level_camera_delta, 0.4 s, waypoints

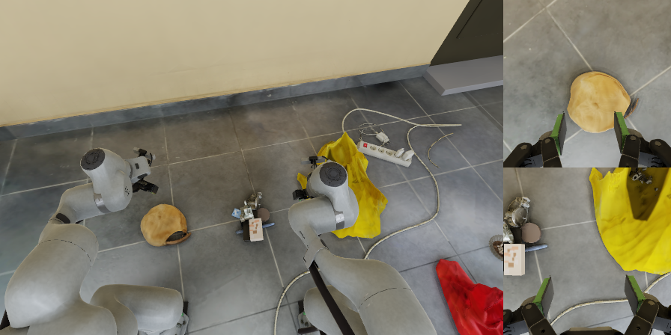R 249 904 502, 8 94 34, 99 -12 11, 87. L -378 942 545, 10 95 30, 94 0 -34, 61. Camera 1224, 2 82 57, 100 -3 0

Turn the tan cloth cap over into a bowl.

R439532513490498498500 L490541544492522506492
